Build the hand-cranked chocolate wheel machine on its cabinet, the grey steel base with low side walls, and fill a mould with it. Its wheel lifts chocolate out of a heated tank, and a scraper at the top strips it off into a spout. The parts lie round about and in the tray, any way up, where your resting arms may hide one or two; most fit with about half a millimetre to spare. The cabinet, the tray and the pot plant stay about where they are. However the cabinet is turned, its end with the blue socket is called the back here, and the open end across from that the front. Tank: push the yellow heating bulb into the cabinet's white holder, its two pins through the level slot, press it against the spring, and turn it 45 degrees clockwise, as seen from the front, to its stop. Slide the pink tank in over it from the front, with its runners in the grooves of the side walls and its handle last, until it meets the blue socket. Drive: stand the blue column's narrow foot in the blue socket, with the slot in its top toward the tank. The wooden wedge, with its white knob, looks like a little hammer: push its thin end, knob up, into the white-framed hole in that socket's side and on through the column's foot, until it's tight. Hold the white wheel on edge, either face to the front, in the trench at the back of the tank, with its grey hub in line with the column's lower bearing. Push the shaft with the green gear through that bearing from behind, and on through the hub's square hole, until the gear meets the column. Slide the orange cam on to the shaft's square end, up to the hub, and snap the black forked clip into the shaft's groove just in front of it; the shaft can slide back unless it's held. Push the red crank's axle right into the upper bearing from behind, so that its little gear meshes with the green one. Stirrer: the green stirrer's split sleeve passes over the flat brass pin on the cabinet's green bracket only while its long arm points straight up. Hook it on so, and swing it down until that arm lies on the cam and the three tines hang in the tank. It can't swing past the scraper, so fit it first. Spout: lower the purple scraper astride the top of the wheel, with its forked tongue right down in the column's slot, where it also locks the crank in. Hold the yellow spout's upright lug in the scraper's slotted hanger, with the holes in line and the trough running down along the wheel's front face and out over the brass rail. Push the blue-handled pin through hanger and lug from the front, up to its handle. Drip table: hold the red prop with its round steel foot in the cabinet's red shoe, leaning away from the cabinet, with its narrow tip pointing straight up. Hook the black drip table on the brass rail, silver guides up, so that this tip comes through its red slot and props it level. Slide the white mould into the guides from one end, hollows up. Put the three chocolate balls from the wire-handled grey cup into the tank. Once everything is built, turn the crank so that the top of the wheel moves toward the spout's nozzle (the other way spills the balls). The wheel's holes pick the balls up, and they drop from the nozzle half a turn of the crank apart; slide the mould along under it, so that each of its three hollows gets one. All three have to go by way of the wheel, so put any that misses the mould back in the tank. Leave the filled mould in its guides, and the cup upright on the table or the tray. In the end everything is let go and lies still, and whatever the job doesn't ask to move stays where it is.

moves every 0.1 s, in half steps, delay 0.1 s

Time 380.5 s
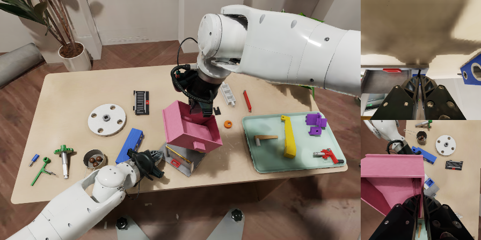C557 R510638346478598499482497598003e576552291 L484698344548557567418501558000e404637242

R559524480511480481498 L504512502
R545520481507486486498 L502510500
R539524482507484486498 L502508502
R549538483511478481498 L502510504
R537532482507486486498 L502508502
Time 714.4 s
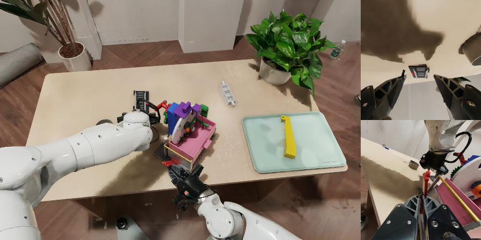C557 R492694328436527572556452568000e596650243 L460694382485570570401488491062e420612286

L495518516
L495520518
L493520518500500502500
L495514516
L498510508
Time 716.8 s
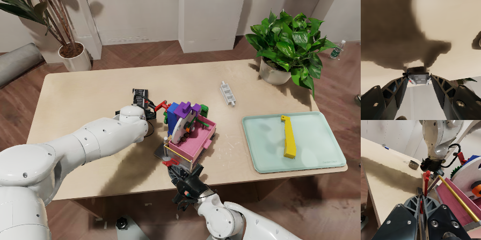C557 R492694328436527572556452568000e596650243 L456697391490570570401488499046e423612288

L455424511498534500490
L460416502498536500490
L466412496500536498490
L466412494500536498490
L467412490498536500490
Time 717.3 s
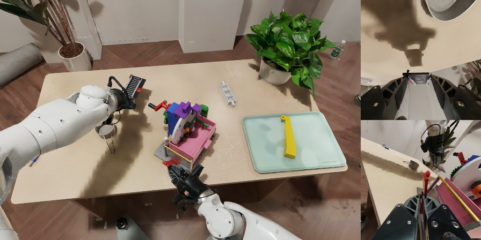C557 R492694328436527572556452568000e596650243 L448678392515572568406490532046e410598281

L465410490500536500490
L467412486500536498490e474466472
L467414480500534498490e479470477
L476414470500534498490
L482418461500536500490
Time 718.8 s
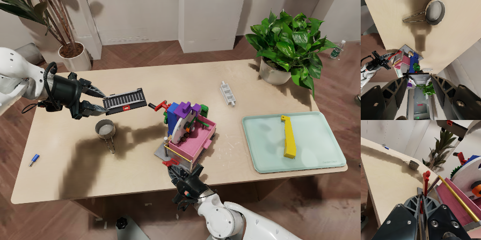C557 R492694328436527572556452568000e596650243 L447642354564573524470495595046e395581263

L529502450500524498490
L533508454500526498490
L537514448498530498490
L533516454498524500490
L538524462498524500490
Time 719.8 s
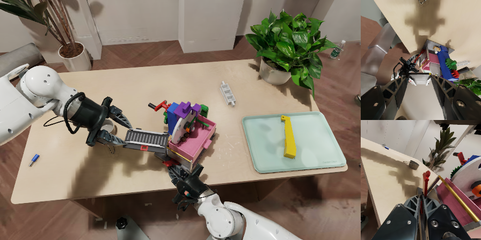C557 R492694328436527572556452568000e596650243 L465654334569572490517498598046e399585269

L536544496498524500490
L542548499498528500490
L540542500498524500490
L531534510498520498490
L527528514498518498490
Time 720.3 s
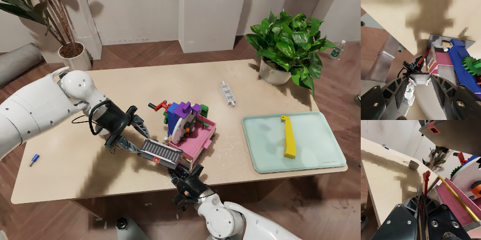C557 R492694328436527572556452568000e596650243 L475665332565571472540499592046e409590282

L525524514500514500490
L519520513500510500490
L513512509500508498490
L511508509500506498490
L511506509500506498490e529496518
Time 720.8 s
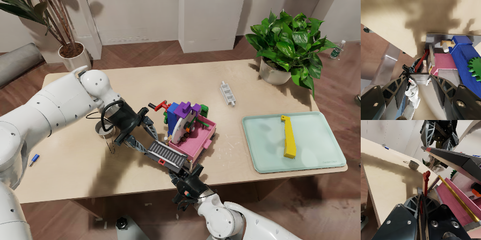C557 R492694328436527572556452568000e596650243 L480671334561571465550500587046e419595289

L511508509500506498490e531496518
L503512508500506502490
L507510508500506502490
L511510509500506500490
L508504506
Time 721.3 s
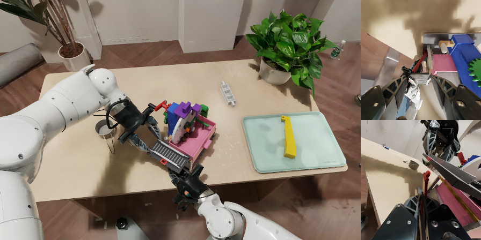C557 R492694328436527572556452568000e596650243 L482674336559570461555500584046e425596293

L504498504
L504496502
L504496500
L504496500
L504496502
L502496502
hold
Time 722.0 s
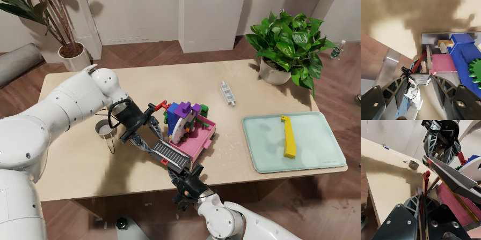C557 R492694328436527572556452568000e596650243 L482674336559570460556500583046e427597293

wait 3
R500500498 L500504498
R498500498 L498510498
L498512498
L498512498
L498508500
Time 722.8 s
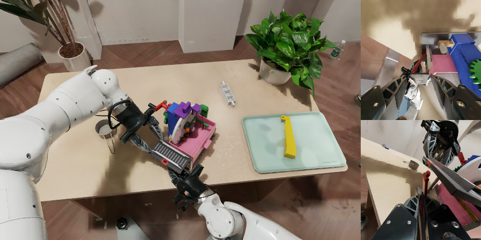C557 R493694328436527572556452568000e596650243 L482675336560570460555500583046e427597293

L498506498
L498504498
L498504498
L498504498
L498504498
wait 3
L498502500500498500490
hold
L498504500
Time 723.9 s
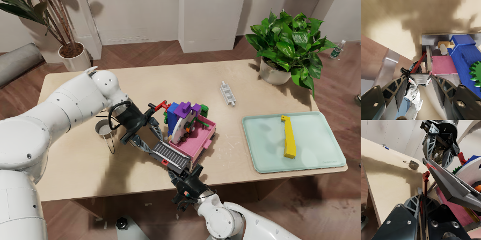C557 R492694328436527572556452568000e596650243 L482676336560570461555500583046e427598293

L500506502
L500508502
L500508502
L500508500
L498506500e510492507
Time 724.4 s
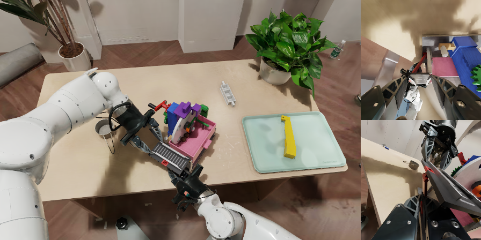C557 R492694328436527572556452568000e596650243 L482677336560570461555500584046e428599294

L500504502e512490507
L496506502
L498506502
L498504500
L498504500
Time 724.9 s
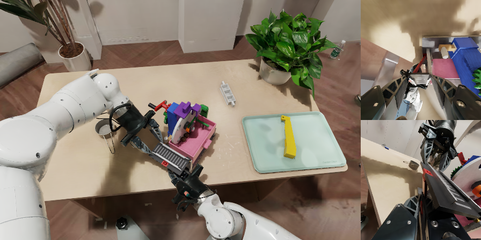C557 R492694328436527572556452568000e596650243 L482679336560570461555500584046e429598294

L500506500
L500506500
L498506500e512494505
L498504500e510494505
L498504500
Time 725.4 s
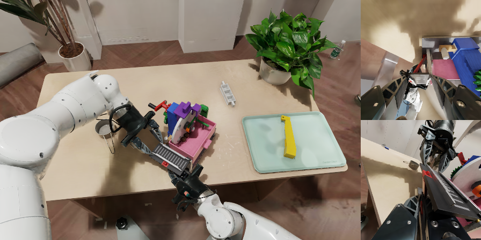C557 R492694328436527572556452568000e596650243 L482679336560570461555500584046e430598295

L500500500
hold
hold
hold
hold
R505502482 L500500500500500500514
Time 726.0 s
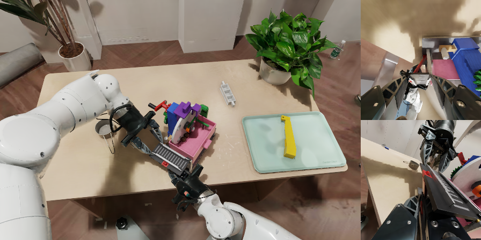C557 R492694328436527572556452568000e597649242 L482679336560570461555500584046e430597295

R508504464 L500500500500500498513
R521502457 L492482505500500500510
R533494460 L485462511
R551490461500498498540 L485456513
R561490460500500498540 L485464509500496498500
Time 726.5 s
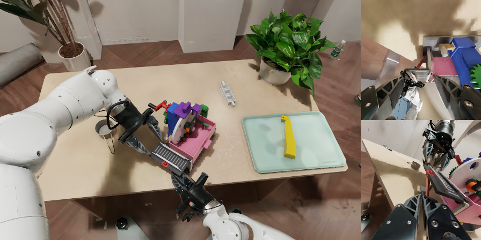C557 R497693319436526572556452568005e602646238 L480675337559570460555500583057e429595294

R550496471500500498539 L490476503
R548498471498500498520 L488480497500494502500e486468493
R560494470500500500507 L484478493500490504500e477458489
R566494464 L475480488498488506500
R544500477 L485488491498494502500
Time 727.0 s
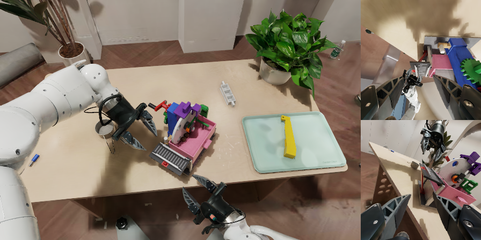C557 R511690311436526572556451567050e612635234 L477669337561571464549502587057e424588292

R543500479496504498500 L474490492500490502472
R556494473494508500500 L457488489498482506472
R562496468492506500500 L447488489498478508485
R558496470486512501500 L442496490498476508500
R558498472482518501500e523450489 L432500492496474508500
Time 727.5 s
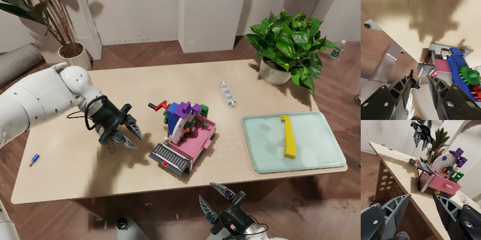C557 R524689304440529574560455566050e620623233 L467667335562573472535505593030e415582286

R544496475484514501500e517460491 L442502494498478506500
R548498477484516501500 L442504496498478506500
R555496481482520503500 L434508496496474508500e472486470
R547496483484516503500 L440508498498476508500
R547494489484514501500 L442508498498478508500
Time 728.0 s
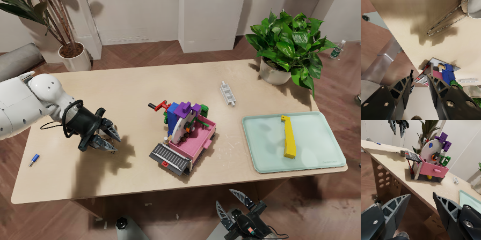C557 R537688299452540578572467561050e625611233 L451668334562577484513510599030e406579277

R555494493482518501500 L434508498498474508500
R548492497486516501500 L442508498498476508500
R548494501486516501500 L442508498498476508500
R556492507484518503500 L436510500498474508500
R548492509486514501500 L440510498498478506500
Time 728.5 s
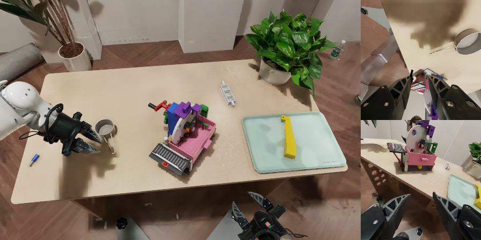C557 R551687298464551578583479552050e627598239 L435671333558581496489513599030e401578270

R547492515486514499500 L440508498498478508500
R551488523484518503500 L432510502497472510500
R543486523488516501500 L440510500498476508500
R542486529488516499500 L440510500498476506500
R546488535484518503500 L432510502498472508500
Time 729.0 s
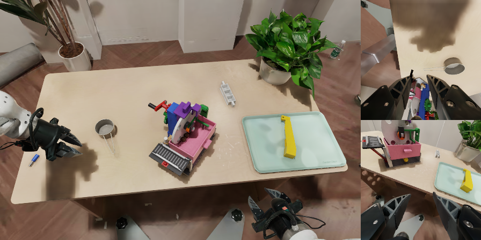C557 R563686301476563574591488540050e626584246 L420674333552585505467514593030e396578264

R540486537490514501500 L440510502498476508500
R540486541490514501500 L442508502498478508500
R543488543486518503500 L432510502498472508500e485516477
R539484545490516499500 L438510502498476506500e487516479
R535486546490516499500 L442510504500476506500
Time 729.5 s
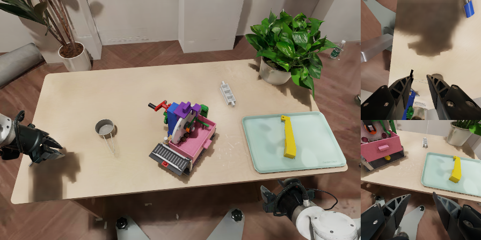C557 R574685308486573566597496526050e624573248 L404677333543589513446514583030e394580259

R539488551486518503500e494480502 L434510504500472508500
R535486548490516501500e494484504 L442510500498476508500
R537486548490516499500 L440512500498476508500
R539490549484520503500 L432514502498474508500
R533486550490516503500 L438514498498476508500
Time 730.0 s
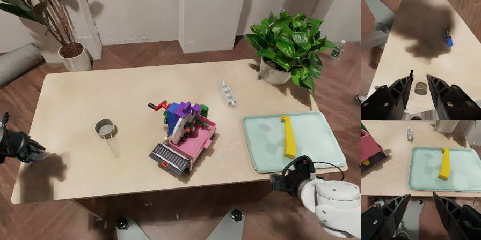C557 R583684317495583556600500510050e623571248 L388680333533592520428511568030e392582257

R531488550490516503500 L440514500498476508500
R537492548486520503500 L434516500498472508500
R533490548490518503500 L440514500498476508500
R535496548486522503500 L444516504498478508500
R539498547484524503500 L443522508498476508500
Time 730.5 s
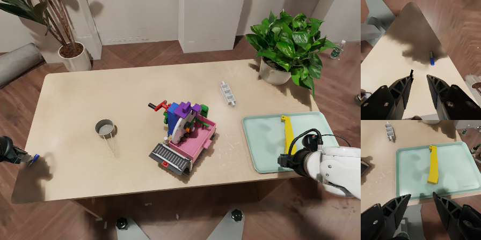C557 R592682328502590544600501494050e625578247 L372685333521595523414507550030e392585258

R520502533494516508500 L466512504500486504500
R520512507490508501500e497662458 L482506503500492502500
R523510515488510501500e489704457 L488512507500490504500
R537516518484518501500e482714465 L491518509500490504500
R549524515480522501500e476708474 L500516508500492502500
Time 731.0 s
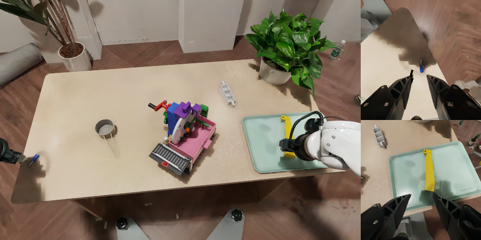C557 R595681337502592539599504485050e626589250 L365689333514596524408504539030e394588261

R543524515482520503500e471702480 L498514508500494502500
R528524508486514503500e474692474 L500508506
R510524501492508500500e474686468 L500502506
R502516504494506500500e472684464 L500498504
R501514508496504502500e472688464 L500496506
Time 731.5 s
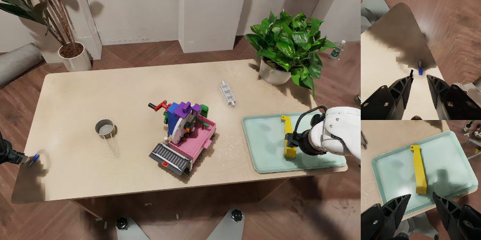C557 R602685339505596528596503473050e624593255 L365692334512596524407503535030e394589262

R503514508496504502500e472690460 L500498504
R502514506494506502500e472694460 L500498504
R502510506496504500500e473694456
R502504504e475694448
Re478694442
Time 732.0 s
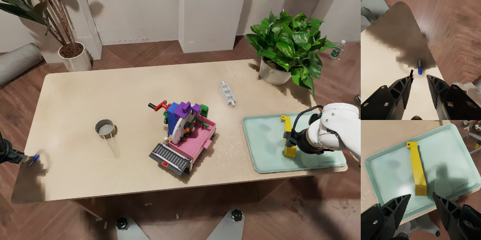C557 R602688340506597524595502469050e623593260 L365692334512596524407503535030e394590263

Re480694441
Re480694441
R500520508 L506518506500498500500
R499536512 L509534513
R502526506 L505526508
R502522506 L500522506
R501526508 L501524508
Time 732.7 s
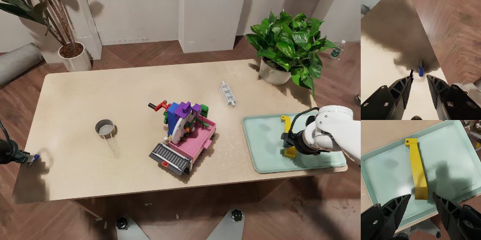C557 R602693342506597524595502469050e621593263 L366697336512596524406503535030e396593266

R502524506e488484525 L504526506
R502520504e488482525 L500520504
R501504510 L498514502
R499504510 L500512502
R500510508 L502512504
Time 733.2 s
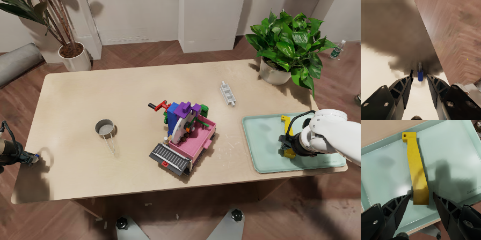C557 R603698343506597524595502469050e619591268 L367702338512596524406503535030e398597268

R500514504e487484521 L502514504
R502516502e484478525 L500514504
R503502508 L500510502
R500496508502500500460 L500502500500498502470
R498498504502502500460 L500502498500498502470
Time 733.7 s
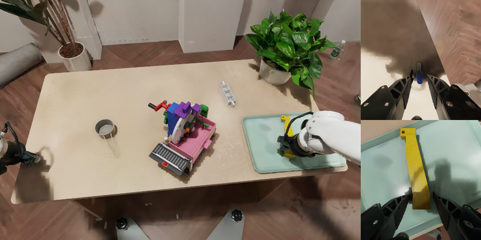C557 R603701344506597524595502469043e617589272 L367704339511596525406502534022e400600270

R500498504502502500464 L502502496500500500485
R498498502500500500468 L498502496500500500488
R498498500500500500468 L498502496498500500488
R500498502500500500468 L498502496498500500488
hold
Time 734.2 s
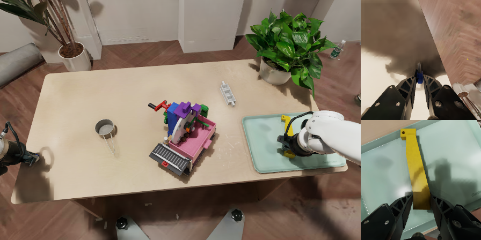C557 R603701344506597524595502468033e617589271 L367705339512596525406502534012e399599269

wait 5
R498478500502500504490 L500480498502504500490
R498456500505500508490 L500456498504506502490
R488446493509504515490 L506430504508512502490
R475446484511504519490e528488442 L516418505510518501490
R461460476511504521490e526496439 L520418507510516501490
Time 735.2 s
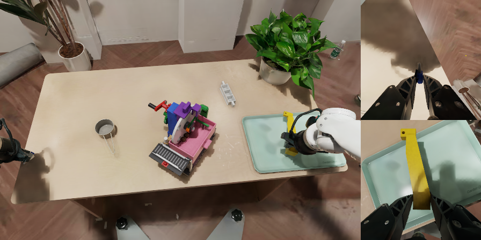C557 R601693343499596528594510467033e620588264 L367695338511596526409499541012e396591265

R454468473511504521490 L524424507510516501490
R450474467509504521490 L524428505510516501490
R471486478505502512490 L516454503506508498490
R465486478507502514490 L518454503506508498490
R450482469511504521490 L520438501508514500490
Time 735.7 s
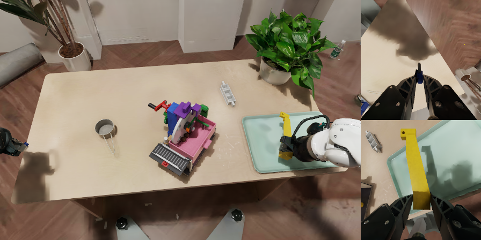C557 R591687336485593535590527466033e625590251 L371679339513594532414494551012e391582254

R440482460513504523490 L526426506510516501490
R462488474509502515490 L518452505506510500490
R460488473507502516490 L522454505506510500490
R448484467509504521490 L528442502508514500490e488506461
R438484458511504523490 L536430506510516501490e489510459
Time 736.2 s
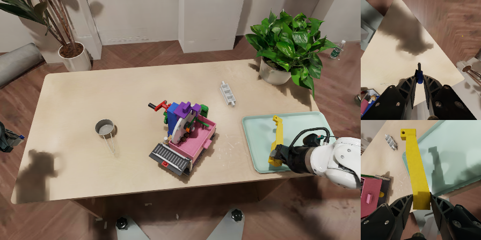C557 R578683328471586543584544467033e627597237 L376665339514593535421489561012e389579246

R460490471507504514490 L525450510508510499490
R460492473507504516490 L535456510508510499490
R446488471509504521490 L548454505508514502490
R436488460509504523490 L562446506510518501490
R458492473505502514490 L542464505506512498490
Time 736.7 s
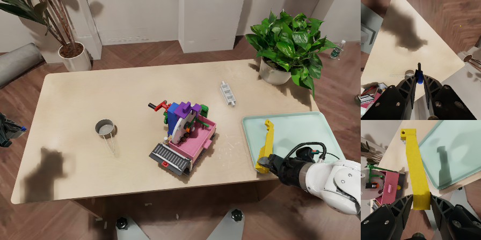C557 R565679321459575551574561470033e626603225 L385653340517591539429484569012e387580239

R455494477505502514490 L544472507506510500490
R441486478509504519490 L558468506508514502490
R430486470509502523490 L572462508510518501490
R455492479505500514490 L546474505508512500490
R455494483505502514490 L546478505506510502490
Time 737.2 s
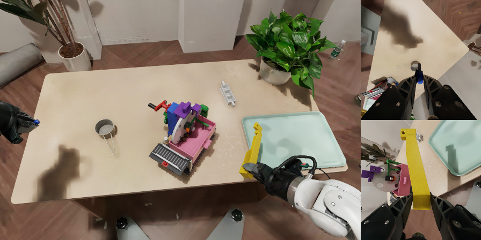C557 R552676316449564557562573473033e624605219 L398646341520588542438478576012e387581236

R439486488509504521490 L562478506508514502490
R427484481509502523490e498518504 L574474507510518503490e498508498
R453488489507500514490e496516502 L548482503506510500490
R450486497507502514490 L550484505506510500490
R438484502511504519490 L564484506508514500490
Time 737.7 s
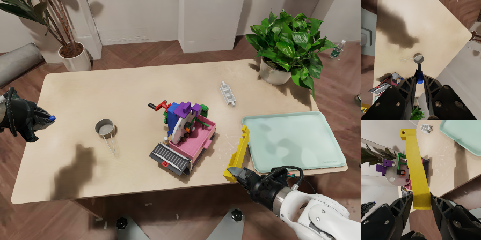C557 R538673313442552563549584477033e623608219 L411642342523587545447473580012e387582235

R424480497511500523490 L576484505508518502490
R452484501507500514490 L550488503506512502490
R453482509509502515490 L552490501506512500490
R439482510511504519490 L564490504508514500490
R427478511512504525490 L576490505508518502490
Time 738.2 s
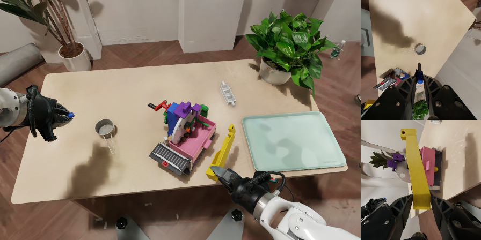C557 R524670313436537568536592483033e621617223 L426639343526584547457467584012e387580237

R451482511509502517490 L550492503506512502490
R453486511507502516490 L550492501506512502490
R441484512509504521490e445572483 L566492504506516500490
R431482512509504523490e433578482 L578494503508518502490e506492528
R453486509507504516490 L548496503506510502490e503502518
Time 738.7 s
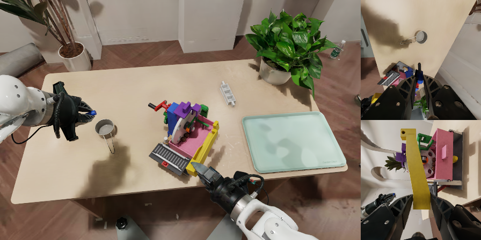C557 R509666316433520572520598491033e610635219 L442638344531582549468461586012e389576242

R461490512505504514490 L552494501506512500490
R457494513507502514490 L564494506508516502490
R451492517507502516490 L578496503508518502490
R469494512503502510490 L550496501504512500490
R477496513503502508490 L550498499504512502490
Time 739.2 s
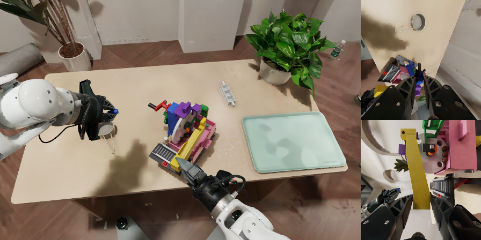C557 R498665319433508574507600496033e599646219 L456638345535579550479455587012e391574248

R477500515505502508490 L564496504508514502490
R475502516505502510490 L578496503508518502490
R483500513504500506490 L550498501504512500490
R492500505 L550498501504512500490e512500527
L566498504508514502490
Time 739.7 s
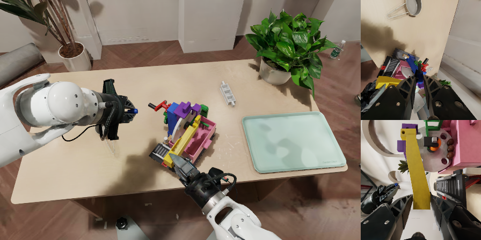C557 R493665322433501575501600499033e593650221 L470638346539578550490450586012e395570256

L576496505510516503490
L550498499504512502490
L550498499504512502490
L566498504506514502490
L576498505508516500490
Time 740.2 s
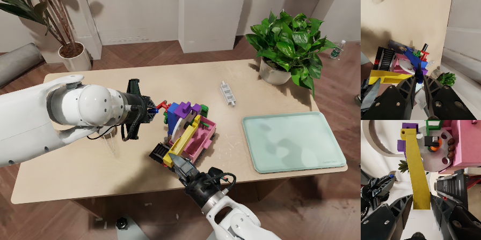C557 R493665322433501575501600499033e593651221 L485638347542576550501445583012e400568265

L550496505506512500490
L548498503504512502490
L562498506508514502490e530504538
L574500505510516503490e535506542
L546498505504510500490
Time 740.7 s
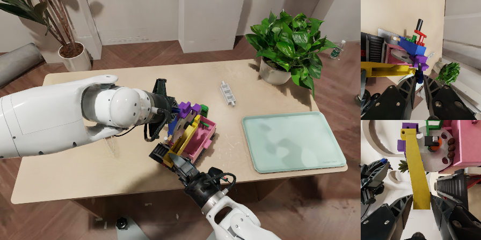C557 R493665322433501575501600499033e593651221 L501639347547574549513440579012e408567274

L546498505504510500490
L562502508508512502490
L564502504508514502490
L562506506506514502490
L568510506508516502490
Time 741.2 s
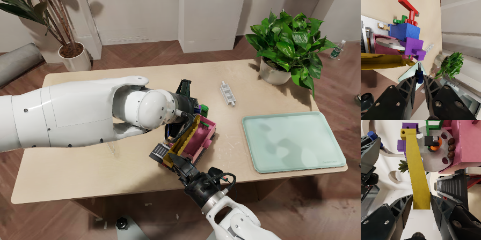C557 R493665322433501575501600499033e593651221 L515640348550572547522436574012e417567282

L572512504508516500490
L542504505504508500490
L536518506506510502490
L544532509508514502490
L536534502504510502490
